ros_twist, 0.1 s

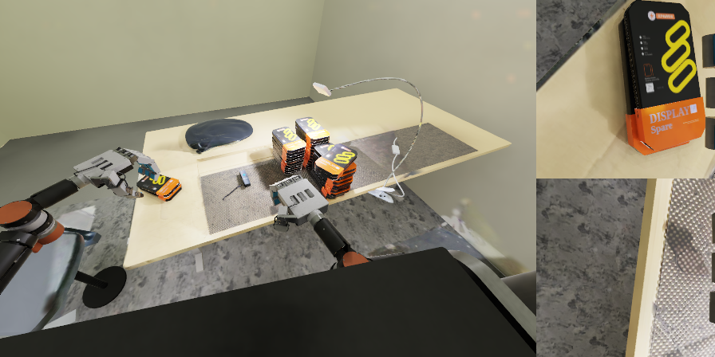R 442 -121 96, 0 0 -100, -95 32 0, 75, tips -101 -52 144, -122 -144 145, -95 -161 142, -66 -176 139. L 647 374 121, 2 -1 -100, 99 -16 2, 67, tips -101 57 140, -114 139 143, -87 155 141, -56 165 137. Base. Head -11 49. Camera 125 -14 648, 67 -12 -74, -18 -98 0

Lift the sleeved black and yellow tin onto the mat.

right_twist: {linear: {x: 0.000, y: 0.000, z: 0.000}, angular: {x: 0.00, y: 0.00, z: 0.00}}
right_gripper: {position: 0.076}
right_thumb: {thumb_x: 0.000, thumb_y: 0.000, thumb_z: 0.000}
right_index: {index_x: 0.000, index_y: 0.000, index_z: 0.000}
right_middle: {middle_x: 0.000, middle_y: 0.000, middle_z: 0.000}
right_ring: {ring_x: 0.000, ring_y: 0.000, ring_z: 0.000}
left_twist: {linear: {x: 0.000, y: 0.000, z: 0.000}, angular: {x: 0.00, y: 0.00, z: 0.00}}
left_gripper: {position: 0.071}
left_thumb: {thumb_x: 0.000, thumb_y: 0.000, thumb_z: 0.000}
left_index: {index_x: 0.000, index_y: 0.000, index_z: 0.000}
left_middle: {middle_x: 0.000, middle_y: 0.000, middle_z: 0.000}
left_ring: {ring_x: 0.000, ring_y: 0.000, ring_z: 0.000}
cmd_vel: {linear: {x: 0.046, y: 0.022}, angular: {z: -0.01}}
head: {pan: 0.00, tilt: 0.00}
